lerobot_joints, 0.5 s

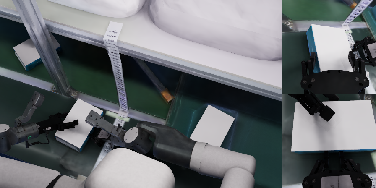R joints 65 4 -103 -91 68 29 -9, 276 262 24, 7 74 -67, 100 -9 2, 23. L joints -33 107 96 -110 -99 -22 -35, 279 364 59, 72 -51 -47, -28 -83 48, 70. Camera -62 -63 1279, 40 16 -90, 38 -93 0
{"right_j1.pos": 64.8, "right_j2.pos": 4.3, "right_j3.pos": -102.8, "right_j4.pos": -91.2, "right_j5.pos": 68.4, "right_j6.pos": 28.7, "right_j7.pos": -8.9, "right_grip.pos": 33, "left_j1.pos": -32.6, "left_j2.pos": 106.5, "left_j3.pos": 96.5, "left_j4.pos": -109.8, "left_j5.pos": -99.2, "left_j6.pos": -22.4, "left_j7.pos": -34.8, "left_grip.pos": 100}

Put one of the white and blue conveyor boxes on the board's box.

{"right_j1.pos": 66.0, "right_j2.pos": 4.5, "right_j3.pos": -101.1, "right_j4.pos": -93.1, "right_j5.pos": 69.7, "right_j6.pos": 30.2, "right_j7.pos": -9.8, "right_grip.pos": 34, "left_j1.pos": -32.9, "left_j2.pos": 108.5, "left_j3.pos": 95.6, "left_j4.pos": -111.7, "left_j5.pos": -99.3, "left_j6.pos": -20.8, "left_j7.pos": -35.6, "left_grip.pos": 100}
